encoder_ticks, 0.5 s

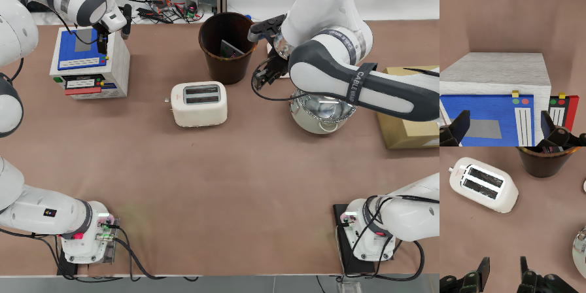R joints 27 -14 17 -121 10 120 11, 363 -120 381, 6 20 -98, 52 -85 -14, 41. L joints -12 13 -4 -105 24 117 61, 622 451 274, 11 31 -94, -99 -3 -12, 85. Camera -94 17 1061, 35 0 -94, -1 -100 -1
2355,1893,2242,671,2164,3412,2172,41,1912,2194,2003,859,2321,3382,2746,85

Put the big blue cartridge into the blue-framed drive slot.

2355,1893,2242,671,2164,3412,2172,40,2022,2366,1980,1058,2093,3363,2919,84
